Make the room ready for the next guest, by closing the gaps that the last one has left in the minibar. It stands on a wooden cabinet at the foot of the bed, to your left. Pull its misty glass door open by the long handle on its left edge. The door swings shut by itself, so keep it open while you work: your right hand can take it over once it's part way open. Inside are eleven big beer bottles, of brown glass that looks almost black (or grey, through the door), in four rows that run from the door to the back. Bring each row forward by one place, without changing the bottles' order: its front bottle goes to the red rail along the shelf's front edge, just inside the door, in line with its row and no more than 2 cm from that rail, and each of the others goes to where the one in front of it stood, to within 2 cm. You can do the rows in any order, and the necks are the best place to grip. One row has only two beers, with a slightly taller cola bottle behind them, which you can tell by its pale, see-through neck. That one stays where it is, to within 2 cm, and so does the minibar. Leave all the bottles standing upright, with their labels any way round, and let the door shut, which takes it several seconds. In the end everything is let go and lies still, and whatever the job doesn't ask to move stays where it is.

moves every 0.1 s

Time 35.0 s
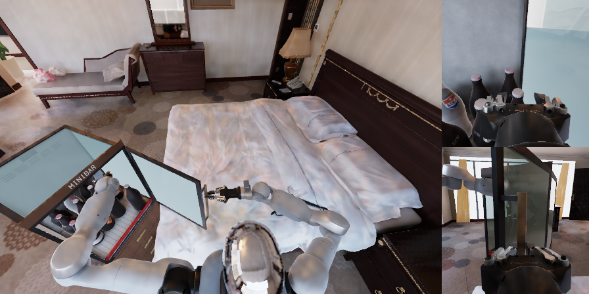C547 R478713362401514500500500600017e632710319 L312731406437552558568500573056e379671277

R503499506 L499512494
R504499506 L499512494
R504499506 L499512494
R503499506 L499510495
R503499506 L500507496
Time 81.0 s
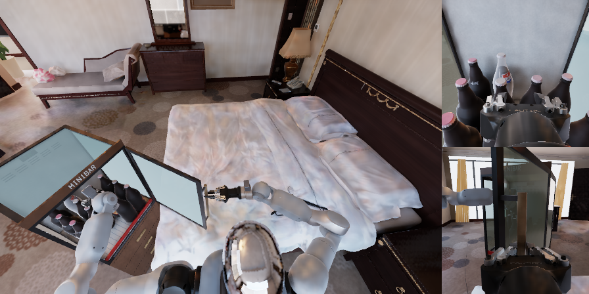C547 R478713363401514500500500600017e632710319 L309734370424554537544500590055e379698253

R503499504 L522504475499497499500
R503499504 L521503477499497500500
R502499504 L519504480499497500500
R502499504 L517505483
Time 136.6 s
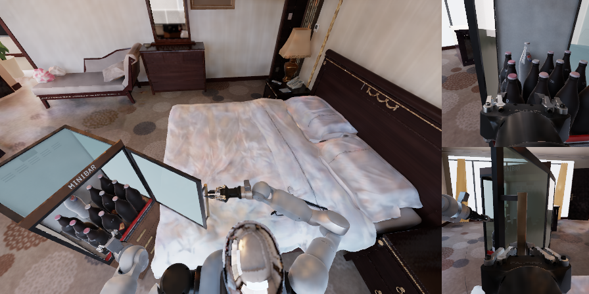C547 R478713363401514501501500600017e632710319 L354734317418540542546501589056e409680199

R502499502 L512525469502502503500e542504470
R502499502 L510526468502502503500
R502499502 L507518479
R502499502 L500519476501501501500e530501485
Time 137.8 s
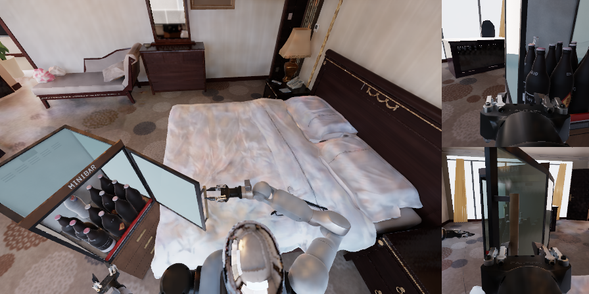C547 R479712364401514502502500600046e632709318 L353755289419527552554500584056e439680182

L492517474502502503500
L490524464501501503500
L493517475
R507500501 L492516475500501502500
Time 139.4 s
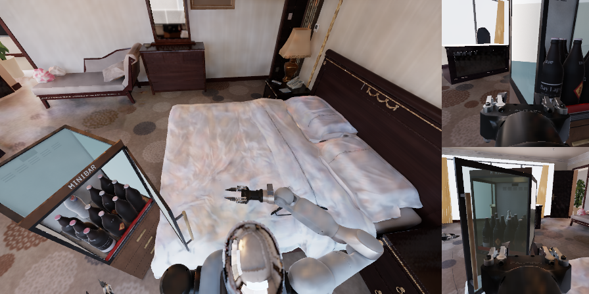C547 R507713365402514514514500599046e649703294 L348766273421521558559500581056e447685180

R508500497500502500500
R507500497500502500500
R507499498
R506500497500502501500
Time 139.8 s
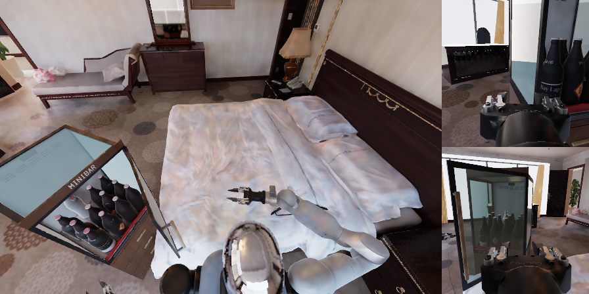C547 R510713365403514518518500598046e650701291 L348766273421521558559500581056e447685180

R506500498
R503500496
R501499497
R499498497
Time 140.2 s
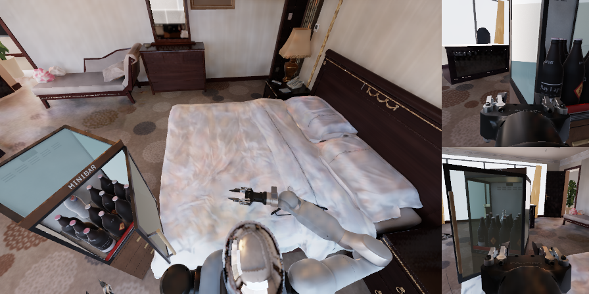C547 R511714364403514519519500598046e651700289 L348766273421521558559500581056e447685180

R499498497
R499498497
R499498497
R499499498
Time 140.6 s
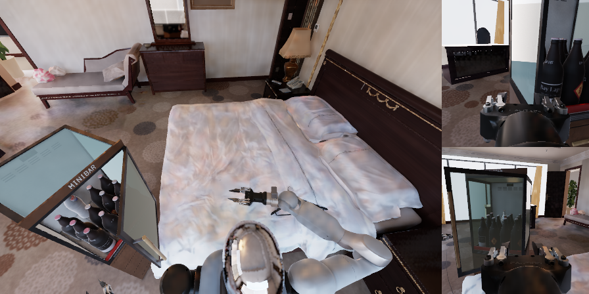C547 R511713364403514519519500598046e651700289 L348766273421521558559500581056e447685180

hold
hold
hold
hold
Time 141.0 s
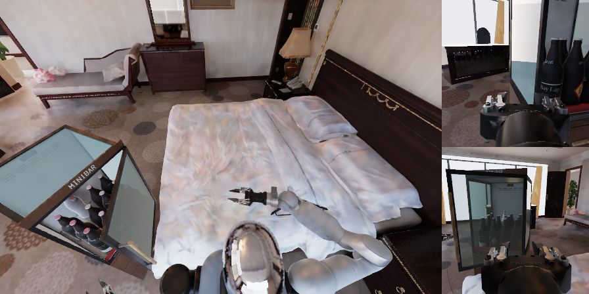C547 R511713364403514519519500598046e651700289 L348766273421520558559500581056e447685180

hold
hold
hold
hold
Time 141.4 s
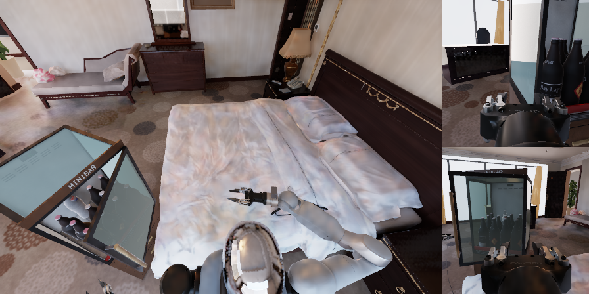C547 R511713364403514519519500598046e651700289 L348766273421520558559500581056e447685180

hold
hold
hold
hold
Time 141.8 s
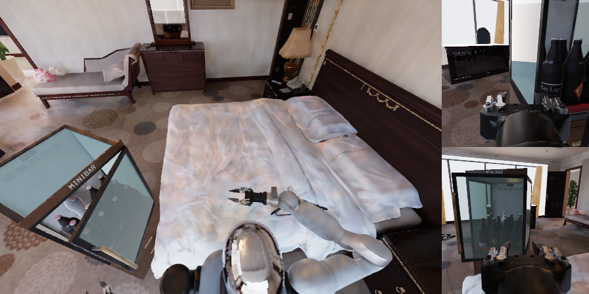C547 R511713364403514519519500598046e651700289 L348766273421520558559500581056e447685180

hold
hold
hold
hold
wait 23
done
